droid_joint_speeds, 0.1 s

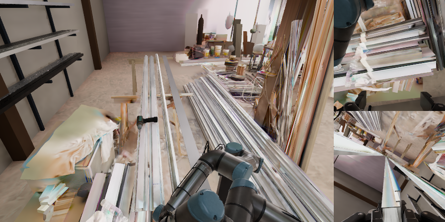R joints 150 -31 47 -8 -140 156, 336 68 962, 34 -93 9, 83 26 -49, 28. L joints 73 -127 112 -104 -82 -15, 372 442 1188, 51 -1 -86, 0 100 -2, 88. Camera 255 727 1855, 19 -85 -49, -98 -21 0

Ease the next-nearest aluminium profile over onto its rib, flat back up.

[0.00, 0.04, -0.04, 0.07, 0.08, 0.74, 1.00, 0.00, 0.00, 0.00, 0.00, 0.00, 0.00, 0.00]
